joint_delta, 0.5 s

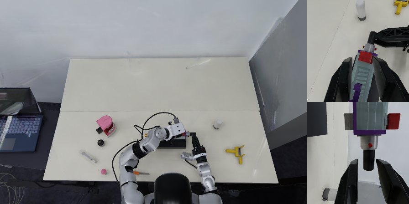R joints 9 -18 10 -21 -78 1 2, 313 -141 107, 98 21 -3, 1 9 100, 23. L joints -71 25 -35 -9 -25 72 -37, 323 -66 171, 30 -71 -64, -95 -26 -16, 27. Camera -9 57 1138, 45 0 -89, -2 -100 -1

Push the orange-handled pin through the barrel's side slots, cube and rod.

R574505517445473508480499 L763781638224427363334505
